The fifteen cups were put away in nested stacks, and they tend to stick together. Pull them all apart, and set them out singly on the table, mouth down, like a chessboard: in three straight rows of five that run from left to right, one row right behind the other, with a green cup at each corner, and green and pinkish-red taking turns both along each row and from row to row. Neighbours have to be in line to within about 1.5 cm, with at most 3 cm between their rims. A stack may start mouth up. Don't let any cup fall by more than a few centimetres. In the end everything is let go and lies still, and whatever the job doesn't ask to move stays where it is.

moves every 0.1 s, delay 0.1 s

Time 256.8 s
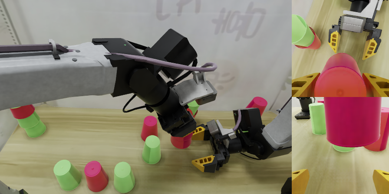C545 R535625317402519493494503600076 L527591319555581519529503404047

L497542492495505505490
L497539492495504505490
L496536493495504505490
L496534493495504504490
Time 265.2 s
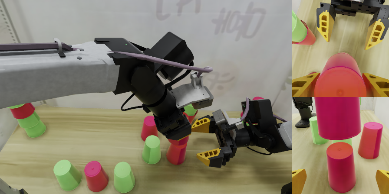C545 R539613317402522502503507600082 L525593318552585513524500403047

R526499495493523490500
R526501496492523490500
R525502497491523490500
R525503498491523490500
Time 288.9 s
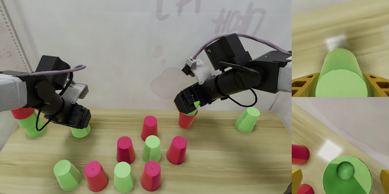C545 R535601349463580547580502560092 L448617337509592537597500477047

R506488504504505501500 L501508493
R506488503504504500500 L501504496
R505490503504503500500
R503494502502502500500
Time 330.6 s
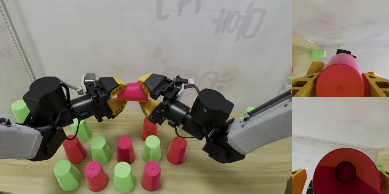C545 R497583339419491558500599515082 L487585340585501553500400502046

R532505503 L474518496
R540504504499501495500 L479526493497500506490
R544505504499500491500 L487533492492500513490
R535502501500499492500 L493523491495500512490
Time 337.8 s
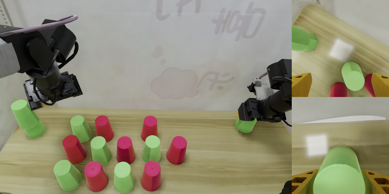C545 R592622348501592540600500496047 L435593339475589539587502550069

R501482509503500500490 L471490499498513497507
R501476512505500500490 L472489500499513497500
R500470512505500500490 L472489501500513496500
R500469507504500500490 L473487504501513496500
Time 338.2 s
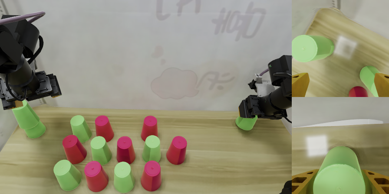C545 R592618350501592540600500496047 L421593337478591534589504546076

R500469506504500500490 L476486506503512497500
R500472506505500500490 L486485509504512497500
R500477504505500500490 L493492510503511497500
R500481501503500500490 L496497511504509497500
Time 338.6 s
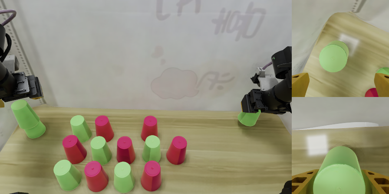C545 R592613350501592540600500496047 L412593336480592534591504541076

R499483500 L496499510504507497500
R499483502503500500490 L498501507503506497500
R500484502504500500490 L500504504501506497500
R500485502504500500490 L502506503501505497500
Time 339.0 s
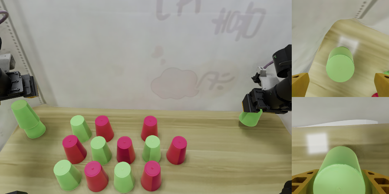C545 R592613349501593538600500497047 L409594338481591536592504539076

R500485502504500500490 L502507503501505497500
R500485501503500500490 L502506503501504497500
R500485502503500500490 L501506503500504496500
R500485503504500500490 L503504503500504496500
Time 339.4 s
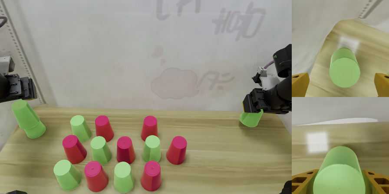C545 R592612348501593536600500497047 L407596338482592536593504537076

R500486504505500500490 L505502503501504496500
R500486503504500500490 L507500503502504497500
R500487503504500500490 L507499503502503497500
R500487504504500500490 L507499503502503497500
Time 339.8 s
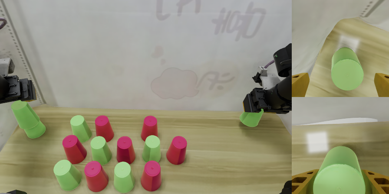C545 R592611348501593537600500497047 L406597338482592535593504536076

R499489504504500500490 L506498503502503497500
R499493502 L505498503502502497500
R500498500 L504498502
L502498501
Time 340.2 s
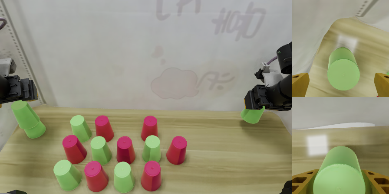C545 R592609349501592540600500497047 L408597339485592537594501534076

hold
hold
hold
hold
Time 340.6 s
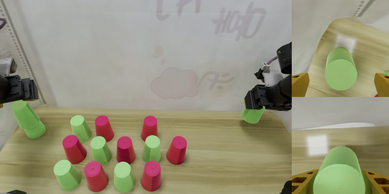C545 R592609349501592540600500497047 L408597339486592537594500534076

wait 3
R494500491500497500490 L499509500
R487501482500494500490 L499520501
R480503471500489500490 L500528497
R476511461497485500490 L501528495
R480514466496487500490 L501521496
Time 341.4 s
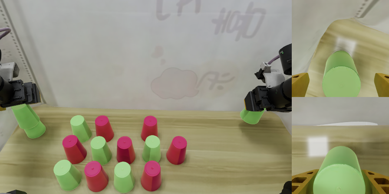C545 R588606342499590543600500504047 L408603340485591539594500534076

R479514467497485500490 L501514496
R476514464496483500490 L501509497
R479514466496484500490 L501507498
R478513468497483500490 L500506498
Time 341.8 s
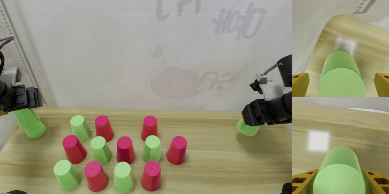C545 R582606332493590542598499518047 L408605339485591539594500534076

R476514465496481500490 L500506498
R479514470496484500490 L500505498
R477513471497483500490 L500504499
R474515468496482499490 L500504499
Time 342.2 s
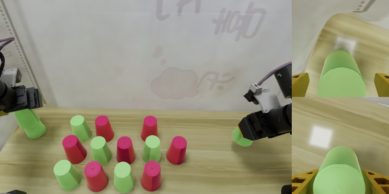C545 R573606322484590541592499538047 L408606339486591538594500534076

R480515473495486499490 L500503499
R479514476496487499490 L500502499499500500485
R475515474495486498490 L500500500500500500485
R481515477495489498490 L500500500500500500492
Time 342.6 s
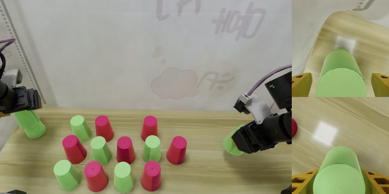C545 R563607314475590536583501556047 L408606339486592538594500534062

R481515480496490497490 L500500500500500500475
R476515480497489496490 L500500500500500500476
R480514483497491496490 L500500500500500500489
R478513487498492497490 L500500500500500500490
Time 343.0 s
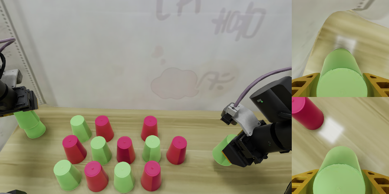C545 R556607308469590531573501568047 L408606339486592538594500534048

R474513488498490497490 L500500500500500500490
R476513489498491497490
R474511490499491496490 L499491503501500501490
R469508490500489497490 L497481507503500502490
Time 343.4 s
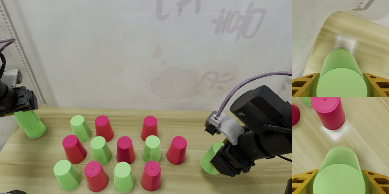C545 R547610304468591525564501577047 L408606339486592538594500534047

R469506491500490498490 L497476509504500502490
R467505492501491499490 L496468510505500502490
R467506492501492499490 L496465509505500502490
R469507493501493498490 L497465508504500502490
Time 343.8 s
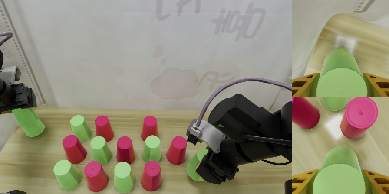C545 R535612300465591521552501585047 L408602339486592537594500535047

R479506496500496498490 L497470508505500502490
R486510498 L498476506504500502490
R490513499 L499481503
R492516499 L499482502502500501490
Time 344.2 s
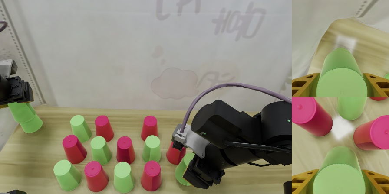C545 R529613298463591519549502587047 L408598339486592537594500535047

R497519499 L499482503503500502490
R500521499500501496490 L498482504503500502490
R503523498500501495490 L498483504503500502490
R504524497500501495490 L498482504503500502490
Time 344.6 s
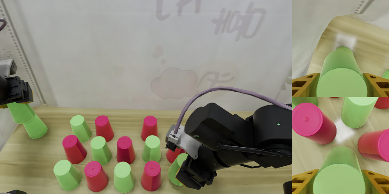C545 R526614299461590520549502587047 L408598338487593535594500535047

R504523497500501495490 L498483504503500502490
R505522497500501495490 L498484504503500502490
R507520498500501495490 L498484505503500502490
R508518498500501495490 L498485505504500502490
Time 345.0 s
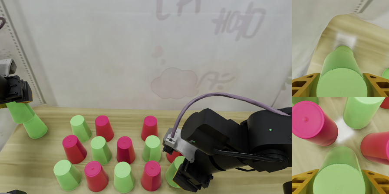C545 R525617298461590520549502587047 L408597338487593534594500535047

R508516499500501495490 L498485506504500502490
R507515499500501495490 L498486505504500502490
R507515499500500495490 L498488504503500502490
R507515499500500495490 L499492502
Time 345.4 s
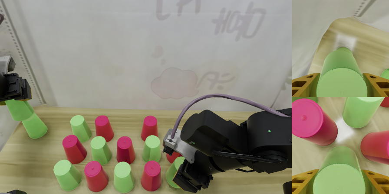C545 R525618298462590520549501587047 L408595339486592536594500535047

R506512499500500496490 L500494501
R503506499 L501496500
R501502500 L501497500
L501498500
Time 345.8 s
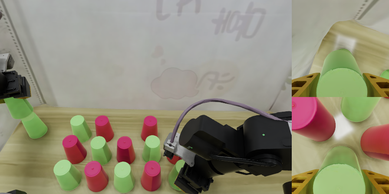C545 R527620298465592520549500587047 L408594339486592537594500535047

hold
hold
hold
hold
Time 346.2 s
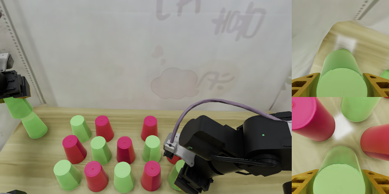C545 R527621298465592520549499587047 L408593339486592537594500535047

hold
R500501500499500500514 L512499500500501500490
R500501500499500500513 L525499500
R498496501500500501509 L537498500500502499490
R495492501500500502500 L541501498500501499490
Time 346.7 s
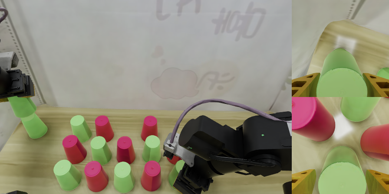C545 R527621298466592520549499587059 L414591340487591539595501530047

R492488502501500503500 L541503497
R492482503501500504500 L541505495498498499490
R491475503501500504500 L540508494497498499490
R490470503501500505500 L539507495498498499490
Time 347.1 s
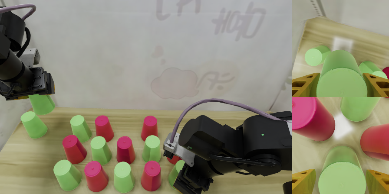C545 R527620298466592520549499587059 L430590340489591540597501526047

R489472503501500506500 L526506496498497500490
R491472503501500506500 L526505496498496500490
R493471502501500505500 L531504498499497500490
R492469502501500505500 L539502500499499500490
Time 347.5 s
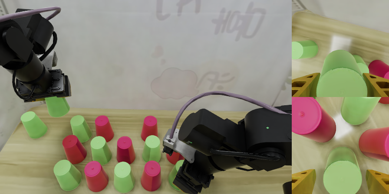C545 R526615298466592520549499587059 L441590338490591540597501523047

R491472502501500505500 L526503501
R494470504501502505500 L526505502498497500490
R497467504501503505500 L531506501498498501490
R497462506502505506500 L541505501499500501490
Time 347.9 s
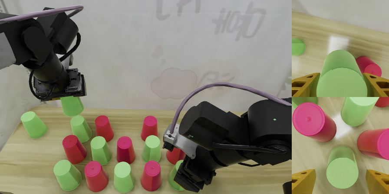C545 R526611298467592520549499587059 L452588338492591541598500521047

R495467506502504507500 L528506501
R500471509503506506500 L527506502499497501490
R507473512503508505500 L531505502498498502490
R511470516503510505500 L540505501498500501490
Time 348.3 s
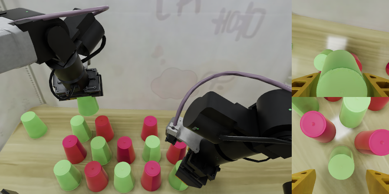C545 R527605299467592521553499585059 L464588338493591541598500518047

R506472514503508506500 L528507501
R509476516504508506500 L528506501499498501490
R515481519503510505500 L532506501499499502490
R522482522504512505500 L542506501499500502490
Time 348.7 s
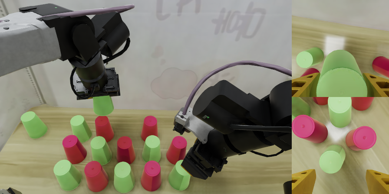C545 R531601303466590526560499580059 L475587338495591541599499515047

R517485516503509504500 L529508501498499502490
R518490514503508503507 L529507502498499502490
R522494514502509501507 L532506502499500503490
R527495516502510501500 L542506501
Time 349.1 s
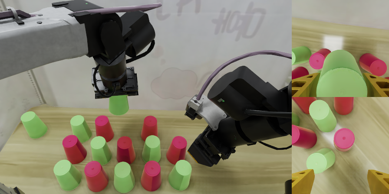C545 R536598309466588532569500573065 L486585339496591541599499513047

R520496512502507501500 L530509500
R521496508502507500510 L529509501499499502490
R525497507502507500510 L533507502499500502490
R529497508503510500500 L542507501499502502490
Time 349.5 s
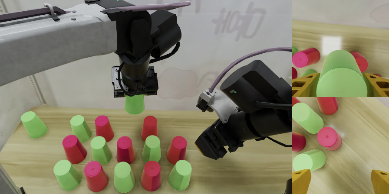C545 R543597312469588536576500565075 L498584339497591541599499510047

R522496506503507501500 L530511500499501503490
R522497503502507500510 L530513500499500503490
R526498502502508500510 L533512501499500503490
R531497502502510500500 L543513501500501503490
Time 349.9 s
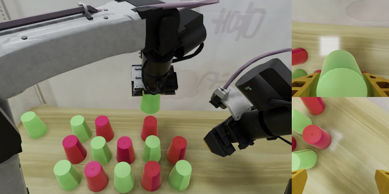C545 R550597314471587541581500558085 L509584339499591541600498507047

R523496502502508500500 L531516500499500503490
R523497500502508500507 L527526500499500503490
R527498498502509500506 L525533501499500503490
R533498496502511501500 L530540501499501504490
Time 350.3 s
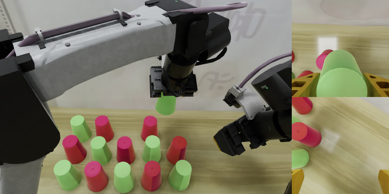C545 R559596314475586545587500549091 L521588339500591541600498504047

R533496495503511501500 L523549500499502504490
R532497493502511501500 L513554500499502503490
R530498492502510500500 L501557497498501505490
R522498494502506500500 L494548494497501507490
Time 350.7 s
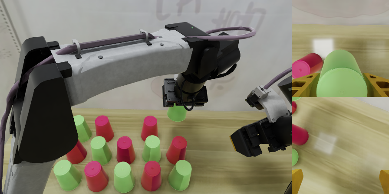C545 R569595312479584550593500537091 L527599340502590543600496503047

R518499494501504500500 L495541494498501506490
R516500493501503500500 L496537495498501505490
R514500492500502500500 L495537494498501506490
R511500493 L494535494498501506490
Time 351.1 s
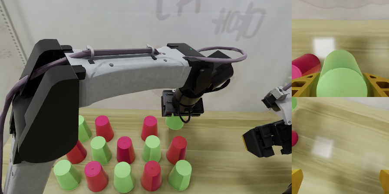C545 R576594311485583554596499528091 L527607340502591542600497503047

R508500493500499501500 L495533494498500506490
R505499493 L494532494498500506490
R503500493500498501500 L495531495498500505490
R503500494 L493532494498501506490
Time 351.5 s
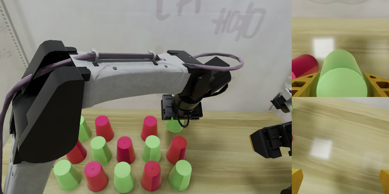C545 R578594311486583555596499526091 L527610340502590543600496503047

R504500494 L493532494497500506490
R504500494500498501500 L493531494497500507490
R500499494500497501500 L494529494498500506490
R498500495500496501500 L494528495497500506490
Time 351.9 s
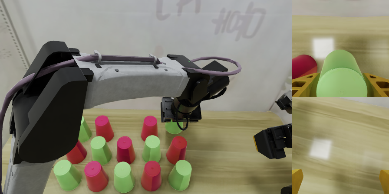C545 R580594310487583555597499524091 L527611340503590543600496503047

R498500495500497501500 L493528494497500507490
R498500496500497501500 L493526494497500507490
R498500496 L493526494497500506490
R498500496 L493525494497500506490
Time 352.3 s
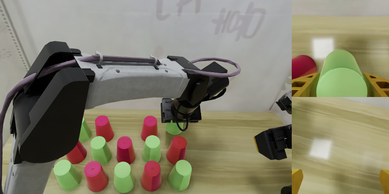C545 R580594310486583555597499526091 L527613340502591542600497503047

R498500497 L494521495498501506490
R498500498 L497512497499501503490
L499504499
hold
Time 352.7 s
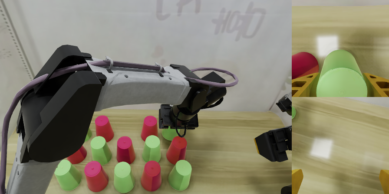C545 R580594309485582555596500527091 L525618338498591540600501502047

hold
hold
L500499500500500500514
L500499500500500500508
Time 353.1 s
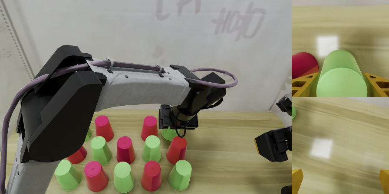C545 R580594309485582555596500527091 L525619338498591540600501502051

hold
hold
hold
hold
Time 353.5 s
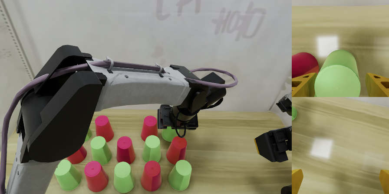C545 R580594309485582554596500527091 L525619338497591540600502502055

hold
L504493502501500499500
L507488504502500497500
L508479505502500497500
L509469505502500496500
L509461505503500496500
L508457504502500496500
L506445504502499496500
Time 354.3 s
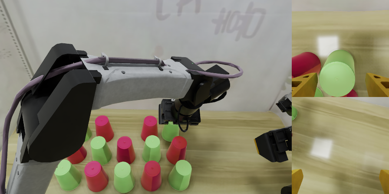C545 R580594309485582554596500527091 L525611339497592540600502502055

L506434504503498495500
L492447505503497495500
L478466505503497496500
L464478503501496498500
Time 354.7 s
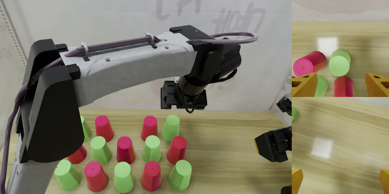C545 R580594309485582554596500527091 L525597338498591541600502502055

L455480504501495497500
L452482506502495496500
L451488504501496497500
L467490502501498498500
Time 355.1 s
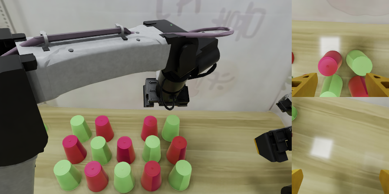C545 R580594309485582554596500527091 L510594339495591542600501508055

L468493502500498498500
L464495501500498497500
L454495501500497497500
L467491501501498497500
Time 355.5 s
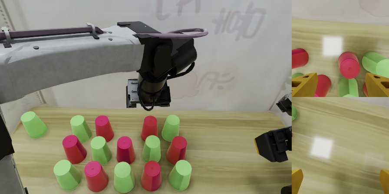C545 R580594309485582554596500527091 L498595339493591541599502511055

L469492501501499497500
L466496500500499497500
L456498500499497498500
L469494500500499497500
